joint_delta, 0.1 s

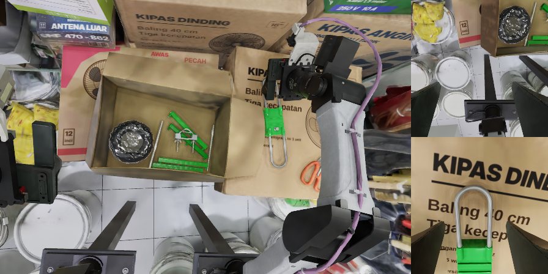R joints -9 130 112 -47 -11 -18, 512 -253 74, 45 12 -89, 20 -98 -3, 75. L joints 10 85 110 -87 4 11, 274 232 313, 47 1 -88, -2 -100 -3, 87. Camera 292 37 701, 10 -16 -98, 9 -98 17

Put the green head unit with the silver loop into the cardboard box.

R500509470519498501501
